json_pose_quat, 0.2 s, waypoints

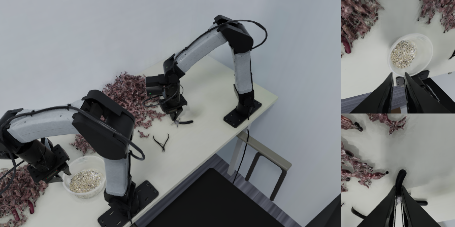R 182 -60 14, -3 -2 -100, -34 -94 3, 12. L 166 415 117, -4 -21 -98, -4 -98 21, 25. Camera -336 447 787, 50 -48 -72, -69 -73 0
{"right": {"position": [0.182, -0.060, 0.014], "rotation": [0.013, 0.985, -0.174, -0.011], "gripper": 0.012}, "left": {"position": [0.166, 0.415, 0.117], "rotation": [0.108, 0.994, -0.024, -0.016], "gripper": 0.025}}

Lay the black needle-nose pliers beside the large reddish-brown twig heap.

{"right": {"position": [0.186, -0.059, 0.051], "rotation": [0.003, 0.985, -0.174, -0.005], "gripper": 0.000}, "left": {"position": [0.173, 0.374, 0.115], "rotation": [0.083, 0.996, -0.024, -0.005], "gripper": 0.026}}
